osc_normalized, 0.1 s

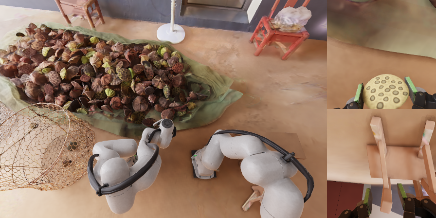R -451 -580 195, 27 -75 -60, 86 47 -20, 52. L 141 -3 73, 0 0 -100, 61 -80 0, 78. Camera -195 33 1257, 46 -2 -89, 0 -100 2

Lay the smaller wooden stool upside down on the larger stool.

[0.017, -0.038, -0.048, -0.006, -0.001, 0.015, -0.18, 0.003, 0.001, 0.002, 0.000, 0.000, 0.000, 0.13]
